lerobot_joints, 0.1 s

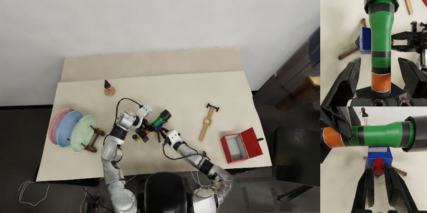R joints -32 -42 52 -8 48 3 -14, 339 -10 74, 76 60 -25, 62 -79 0, 14. L joints -87 36 -59 42 -47 65 -60, 351 48 113, 0 -60 -80, -70 -57 42, 55. Camera 29 24 1023, 43 -3 -90, -3 -100 1
{"right_j1.pos": -31.7, "right_j2.pos": -42.1, "right_j3.pos": 51.9, "right_j4.pos": -8.2, "right_j5.pos": 48.2, "right_j6.pos": 2.6, "right_j7.pos": -13.9, "right_grip.pos": 17, "left_j1.pos": -87.0, "left_j2.pos": 36.5, "left_j3.pos": -59.1, "left_j4.pos": 42.1, "left_j5.pos": -47.4, "left_j6.pos": 64.8, "left_j7.pos": -59.8, "left_grip.pos": 65}

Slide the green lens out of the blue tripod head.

{"right_j1.pos": -31.7, "right_j2.pos": -42.1, "right_j3.pos": 51.9, "right_j4.pos": -8.2, "right_j5.pos": 48.2, "right_j6.pos": 2.6, "right_j7.pos": -13.9, "right_grip.pos": 0, "left_j1.pos": -86.2, "left_j2.pos": 35.7, "left_j3.pos": -58.2, "left_j4.pos": 42.4, "left_j5.pos": -47.9, "left_j6.pos": 64.4, "left_j7.pos": -58.7, "left_grip.pos": 61}
